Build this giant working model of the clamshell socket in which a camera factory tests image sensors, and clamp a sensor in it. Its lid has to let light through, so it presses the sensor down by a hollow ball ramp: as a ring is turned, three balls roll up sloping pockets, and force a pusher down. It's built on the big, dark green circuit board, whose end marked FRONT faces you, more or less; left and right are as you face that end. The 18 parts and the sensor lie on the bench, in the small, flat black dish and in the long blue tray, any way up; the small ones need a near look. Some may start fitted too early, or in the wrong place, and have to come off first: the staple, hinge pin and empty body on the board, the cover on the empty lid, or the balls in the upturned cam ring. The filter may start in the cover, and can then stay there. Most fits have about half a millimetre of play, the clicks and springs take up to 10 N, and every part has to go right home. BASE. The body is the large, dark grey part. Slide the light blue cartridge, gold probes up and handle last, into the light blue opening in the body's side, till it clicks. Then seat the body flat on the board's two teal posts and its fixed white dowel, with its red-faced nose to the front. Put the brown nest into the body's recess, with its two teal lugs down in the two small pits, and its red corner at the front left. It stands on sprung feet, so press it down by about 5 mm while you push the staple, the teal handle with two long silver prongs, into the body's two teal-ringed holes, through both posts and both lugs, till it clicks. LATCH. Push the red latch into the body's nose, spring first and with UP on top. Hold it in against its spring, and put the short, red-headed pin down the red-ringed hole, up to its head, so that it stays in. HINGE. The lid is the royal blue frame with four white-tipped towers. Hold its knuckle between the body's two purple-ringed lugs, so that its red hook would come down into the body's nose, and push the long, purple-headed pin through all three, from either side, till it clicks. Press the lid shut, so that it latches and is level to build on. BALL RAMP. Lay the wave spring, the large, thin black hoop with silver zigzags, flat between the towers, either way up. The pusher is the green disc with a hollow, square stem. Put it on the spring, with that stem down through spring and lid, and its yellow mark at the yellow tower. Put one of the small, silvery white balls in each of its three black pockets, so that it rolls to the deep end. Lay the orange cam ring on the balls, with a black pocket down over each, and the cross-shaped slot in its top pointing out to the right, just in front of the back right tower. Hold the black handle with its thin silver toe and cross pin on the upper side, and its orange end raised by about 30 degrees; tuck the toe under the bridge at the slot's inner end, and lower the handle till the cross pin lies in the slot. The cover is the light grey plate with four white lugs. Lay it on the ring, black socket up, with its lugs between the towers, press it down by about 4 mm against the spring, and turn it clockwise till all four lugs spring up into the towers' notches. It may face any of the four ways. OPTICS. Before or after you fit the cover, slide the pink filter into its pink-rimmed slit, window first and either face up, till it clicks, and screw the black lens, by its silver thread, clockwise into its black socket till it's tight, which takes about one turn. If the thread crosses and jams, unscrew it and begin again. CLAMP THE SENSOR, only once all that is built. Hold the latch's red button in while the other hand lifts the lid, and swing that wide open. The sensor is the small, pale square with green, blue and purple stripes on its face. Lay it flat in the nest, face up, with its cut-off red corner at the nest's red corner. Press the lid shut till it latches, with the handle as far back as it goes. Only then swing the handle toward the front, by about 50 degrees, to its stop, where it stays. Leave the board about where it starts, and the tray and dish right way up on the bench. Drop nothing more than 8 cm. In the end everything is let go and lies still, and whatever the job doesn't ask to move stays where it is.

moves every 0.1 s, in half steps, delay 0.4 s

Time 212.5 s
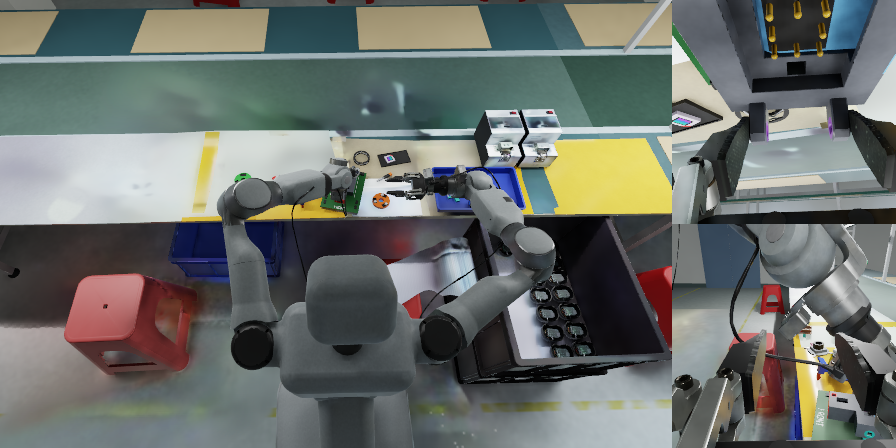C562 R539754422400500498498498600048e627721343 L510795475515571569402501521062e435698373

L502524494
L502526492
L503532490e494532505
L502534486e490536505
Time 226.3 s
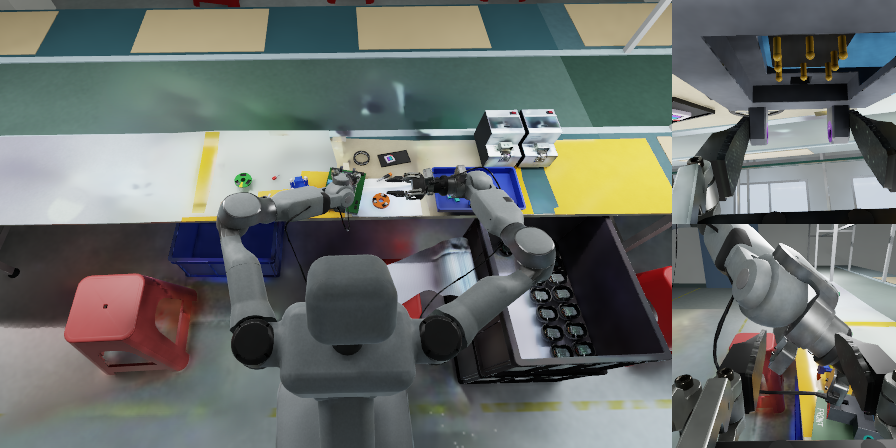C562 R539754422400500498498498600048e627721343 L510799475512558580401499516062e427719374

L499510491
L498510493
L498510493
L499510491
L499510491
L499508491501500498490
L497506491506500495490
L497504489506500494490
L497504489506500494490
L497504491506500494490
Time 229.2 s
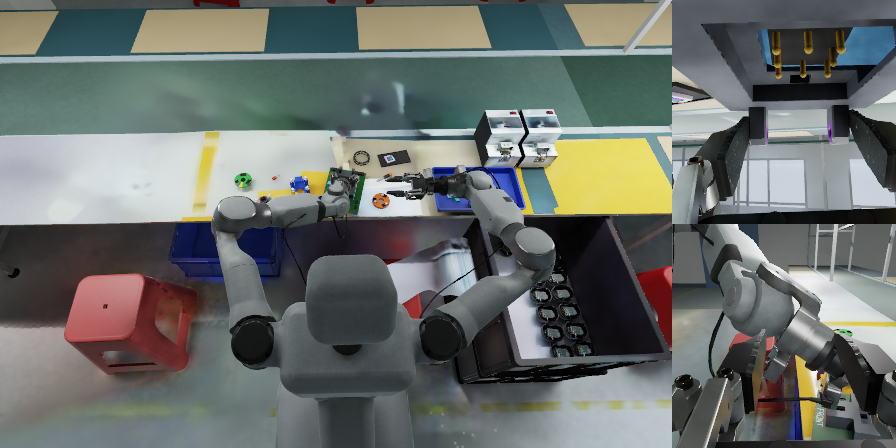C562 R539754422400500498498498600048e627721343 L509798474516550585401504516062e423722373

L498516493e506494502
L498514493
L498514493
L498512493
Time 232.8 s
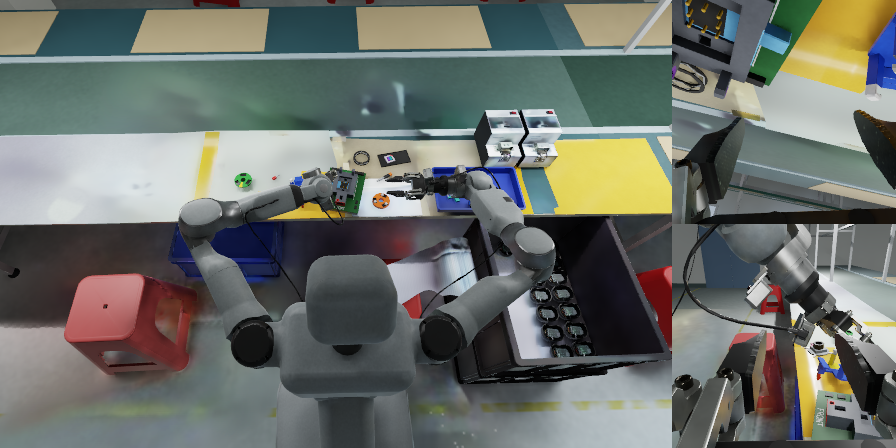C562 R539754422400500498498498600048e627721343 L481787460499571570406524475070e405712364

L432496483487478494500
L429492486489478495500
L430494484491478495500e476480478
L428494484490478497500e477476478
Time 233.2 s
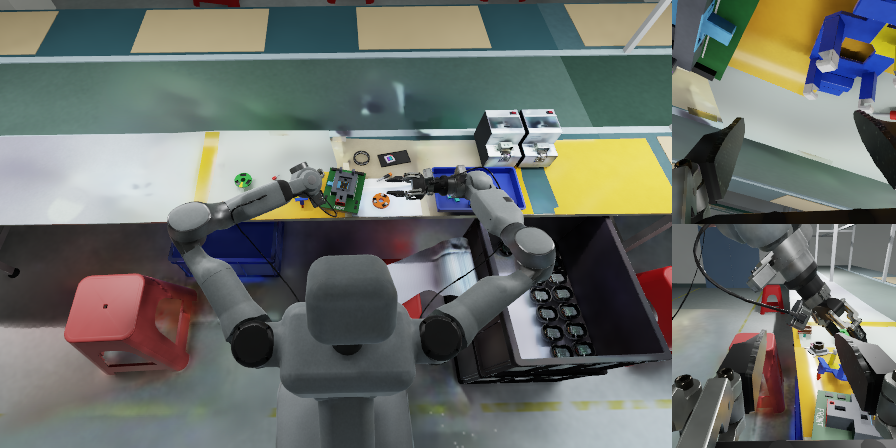C562 R539754422400500498498498600048e627721343 L470787456494578563411524462070e400711360

L426496483490478499500
L426498483489476496500
L426500483489476496500
L427498486490476497500e487476481
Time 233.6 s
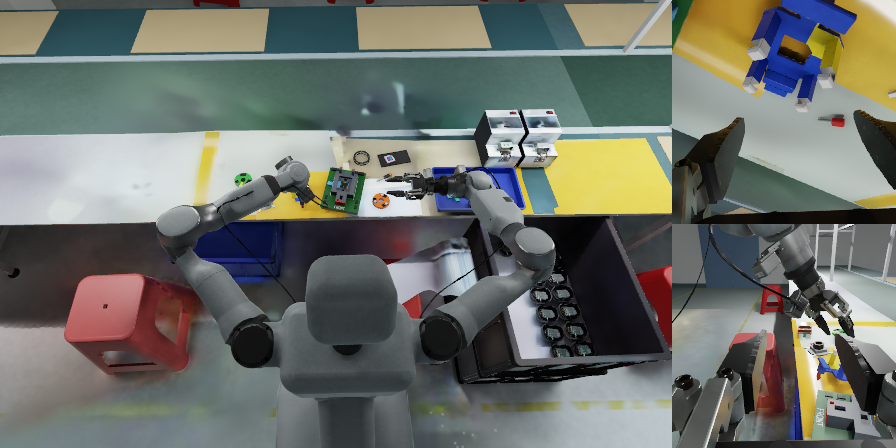C562 R539754422400500498498498600048e627721343 L457787452488583554419523446070e395709356

L430500484492476500500e490470484
L421500484491474501500
L428504482490476499500
L430504484492474500500
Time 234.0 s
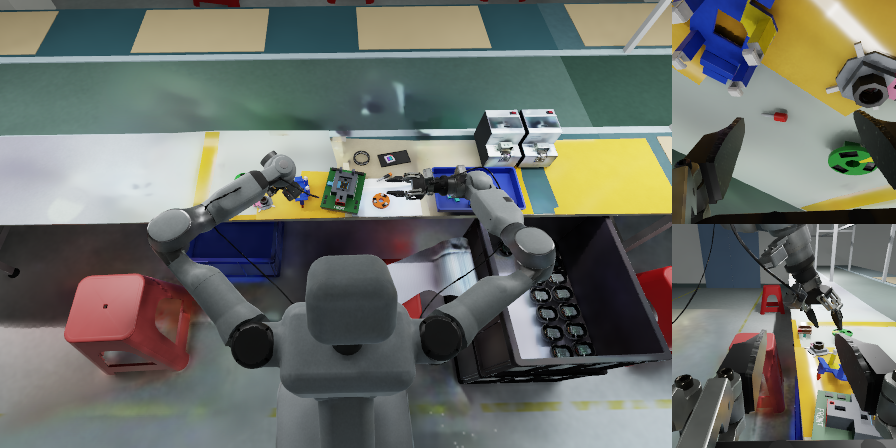C562 R539754422400500498498498600048e627721343 L442788447482588543429519432070e391708353

L428506482491472501500e499472491
L438506485491476501500e504466493
L432502489492476504500
L432508483493472502500
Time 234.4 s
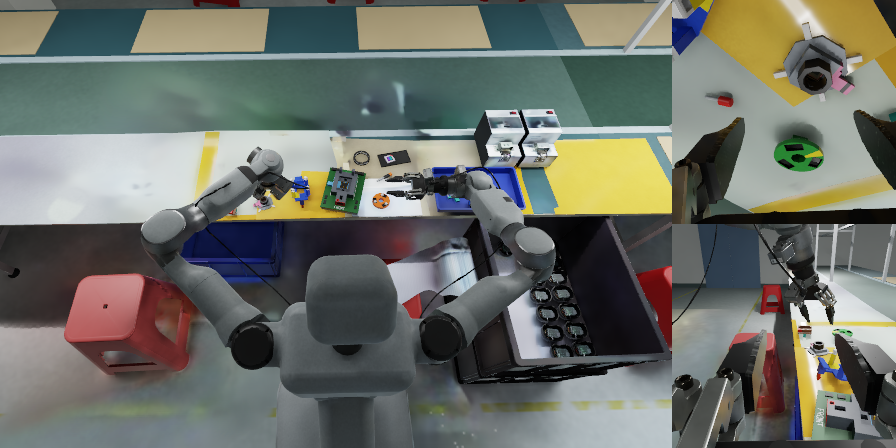C562 R539754422400500498498498600048e627721343 L427789443475591532444514418070e390704350

L446510485493476502500
L454514486493478502500e513476504
L462514488495478503500e518470508
L456504493496480505500
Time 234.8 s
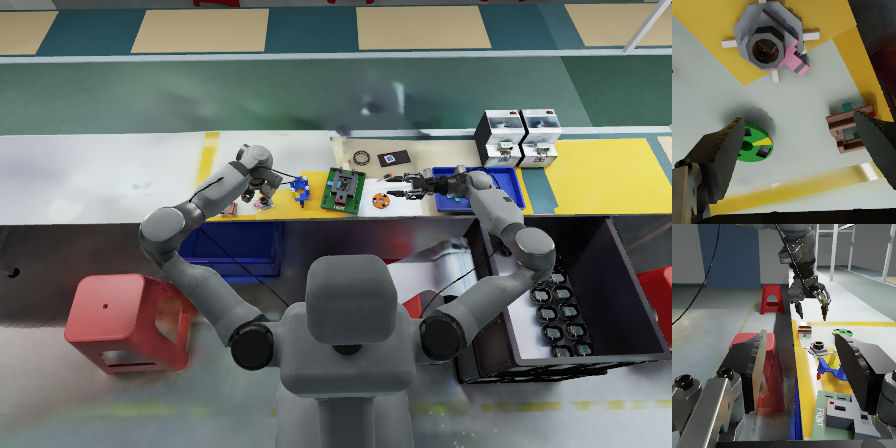C562 R539754422400500498498498600048e627721343 L416791440470593523458508410070e390701349

L468504496497484503500
L477506495497486503500
L483512493497488501500e518480510
L485510493497488501500e522476511
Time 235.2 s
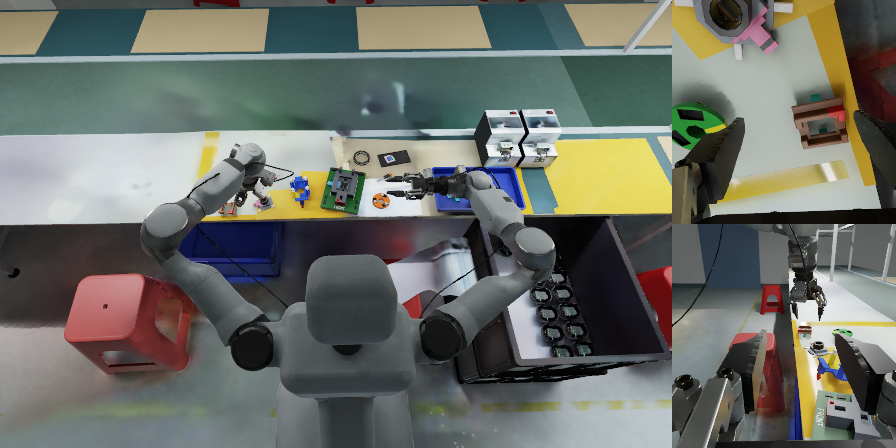C562 R539754422400500498498498600048e627721343 L407794437466593513473504404070e392698350

L478502497498488506500
L484504499499488504500
L487508496497488501500
L489508495497492501500e518484508
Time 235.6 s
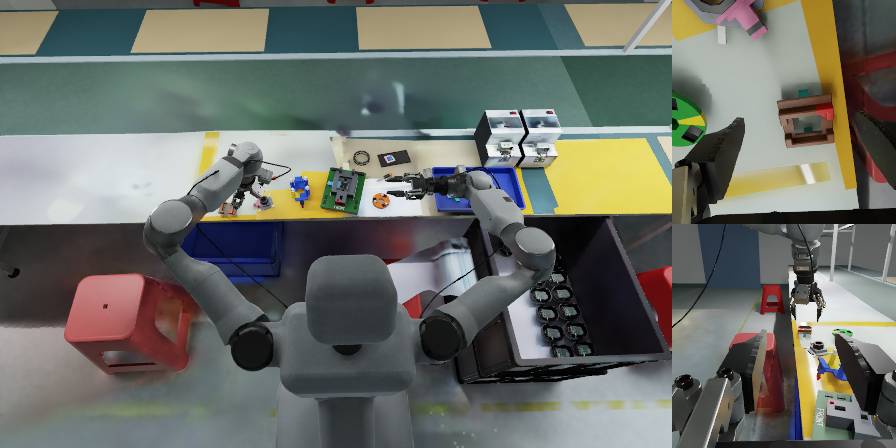C562 R539754422400500498498498600048e627721343 L403796436464593507483501401070e394697352

L492502498e515482505
L491494501
L495496503
hold
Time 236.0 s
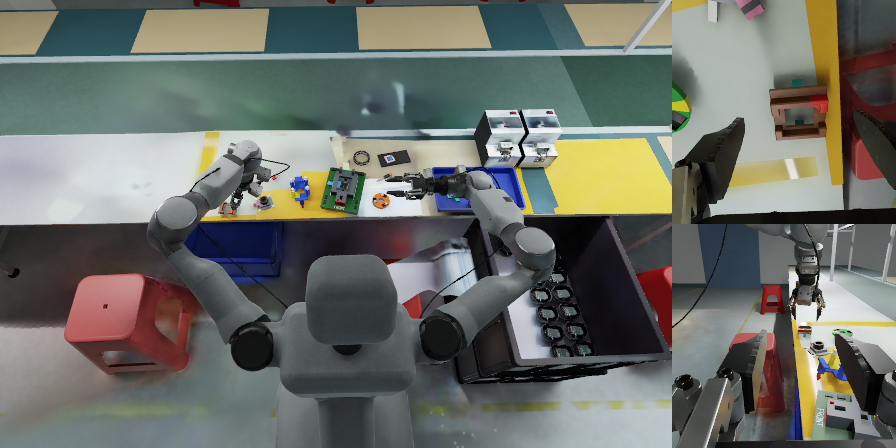C562 R539754422400500498498498600048e627721343 L401798435463593503491499400070e397696354

hold
hold
hold
hold
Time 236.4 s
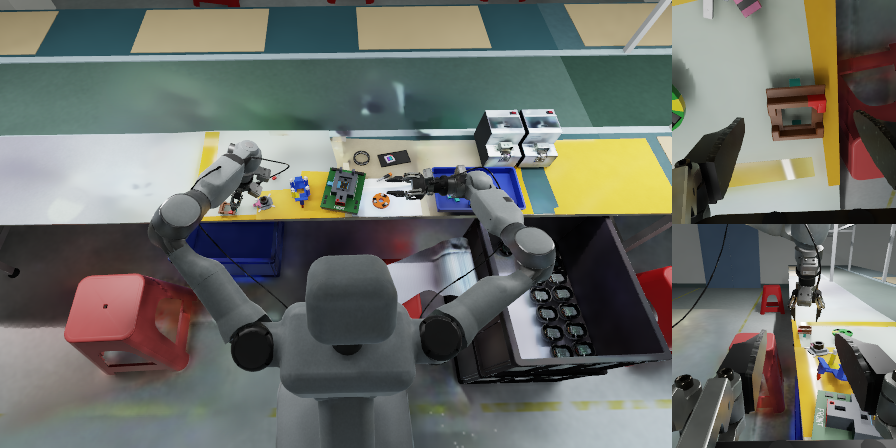C562 R539754422400500498498498600048e627721343 L400797435462592503491500400070e398695354

hold
L492518498
L488532498500498500500
L487534494
L487530494
L489526496e509496505
L490524497e512492508
L490514499
L494512500
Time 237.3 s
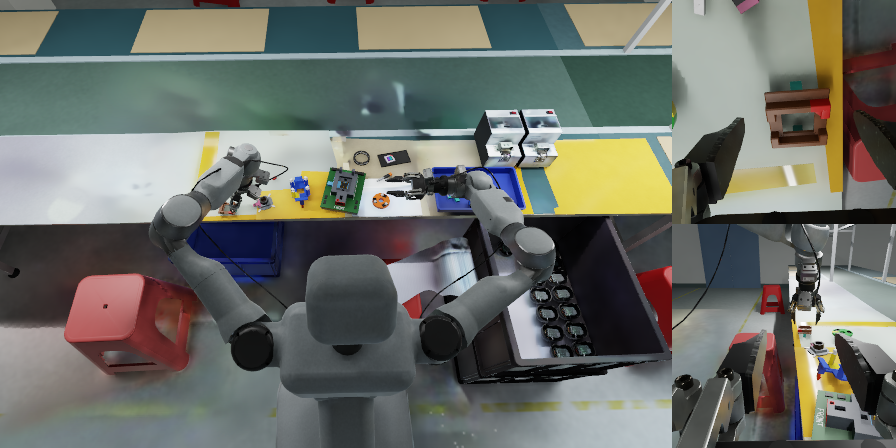C562 R539754422400500498498498600048e627721343 L398802436462592503491500400070e398696355

L494516498
L494518498
L494516498
L497512497
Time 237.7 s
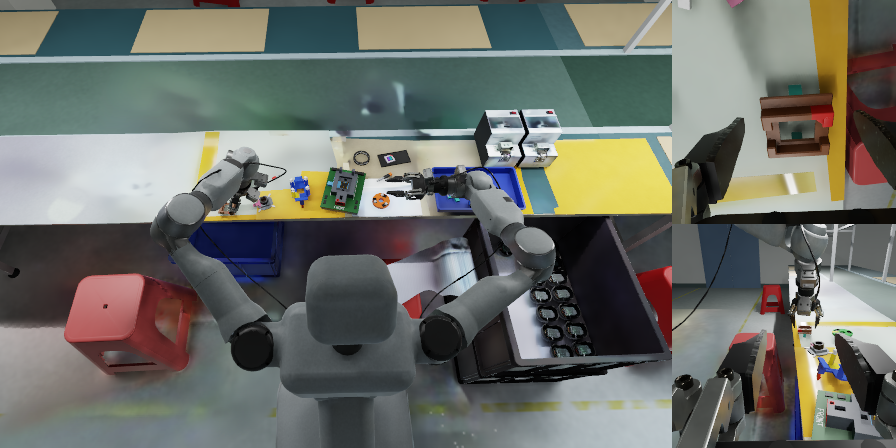C562 R539754422400500498498498600048e627721343 L396806435462592503491500400070e399696356

L499506497e505496504
L499504497e506494502
hold
hold
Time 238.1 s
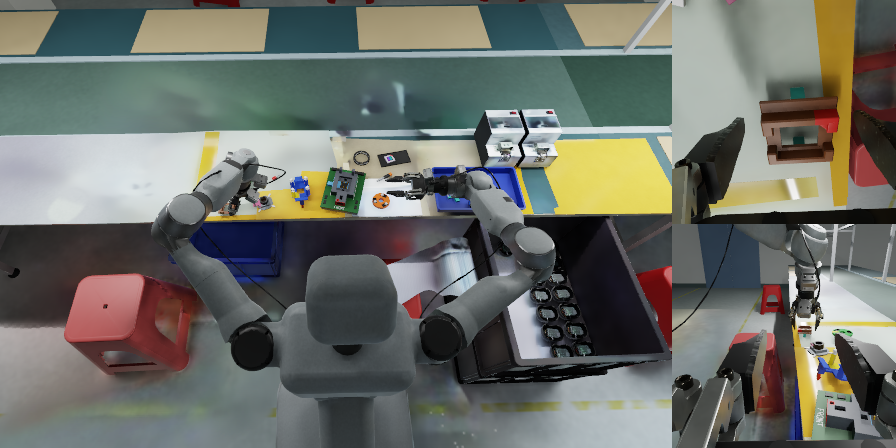C562 R539754422400500498498498600048e627721343 L395808435462592503491500400070e399697356

hold
hold
L502500501500500500467
L502500501500500500467
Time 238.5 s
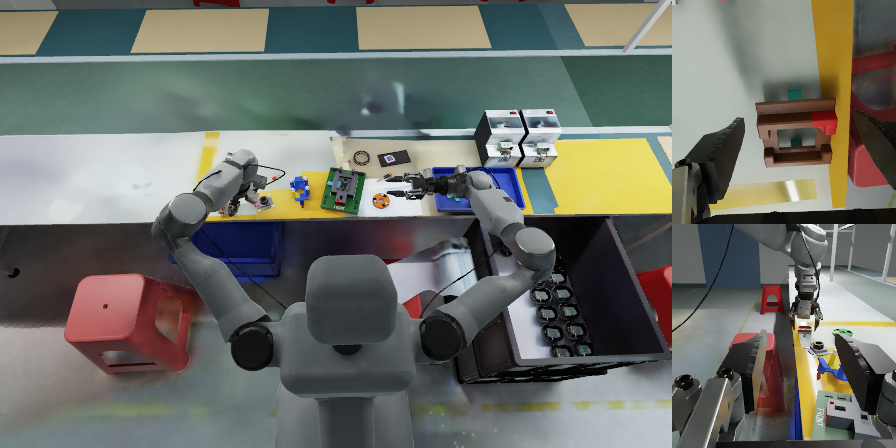C562 R539754422400500498498498600048e627721343 L395809435462592503492499400070e400696356

L500500500500500500477
L500500500500500500486
L500500500500500500486
L500500500500500500486
hold
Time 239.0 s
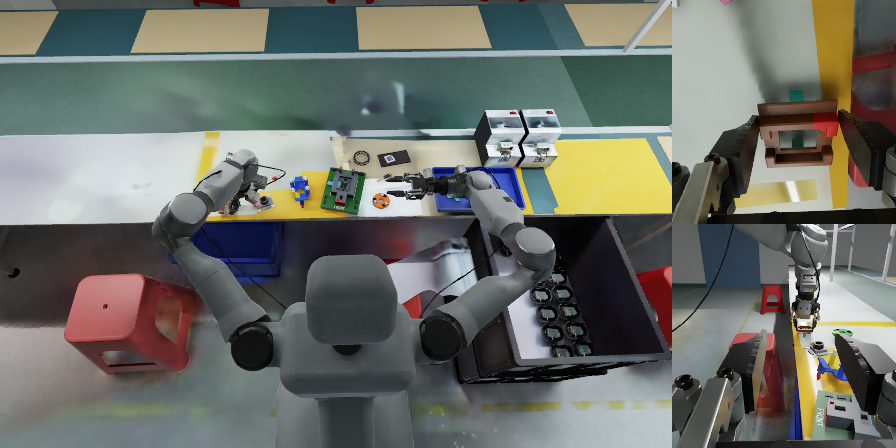C562 R539754422400500498498498600048e627721343 L395809435462592503492499400051e400696356

hold
L504460499499504497490
L506422500499508497490
L524420510499520496490
L541446511496532492490
L556464507496534492490
L562466509498534493490e516464495
L544478506499524496490e520468498
